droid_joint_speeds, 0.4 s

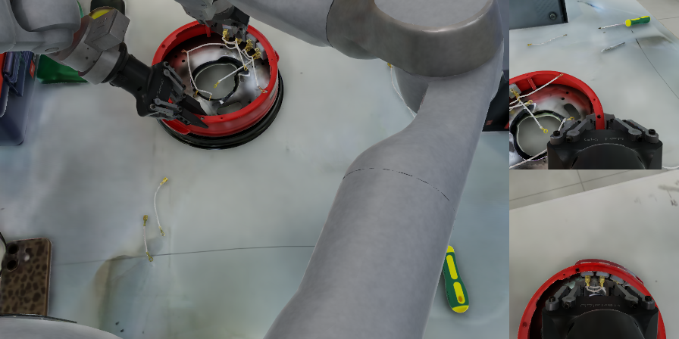R joints -162 -69 102 67 154 -17 59, 659 -132 77, 33 -8 -94, -29 -96 -3, 30. L joints 156 74 -72 -68 -77 -10 40, 488 -94 69, -14 -69 -70, -98 20 0, 14. Camera 9 -194 904, 42 2 -91, 1 -100 -2

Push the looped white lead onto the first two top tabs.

[0.00, 0.00, 0.00, 0.00, 0.00, 0.00, 0.00, 1.00, 0.00, 0.00, 0.00, 0.01, 0.00, 0.00, 0.01, 1.00]
